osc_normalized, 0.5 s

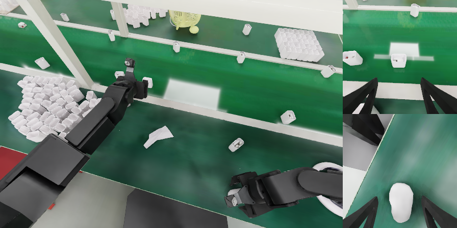R 236 -192 24, -7 25 -97, 96 27 -1, 64. L 641 164 110, 80 -17 -57, -21 -98 0, 66. Base. Camera 218 24 593, 50 1 -87, 1 -100 0

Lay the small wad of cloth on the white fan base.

[-0.002, -0.003, -0.024, -0.004, -0.002, 0.000, -0.25, 0.000, 0.000, 0.000, 0.000, 0.000, 0.000, -0.34, 0.000, 0.000, 0.000]
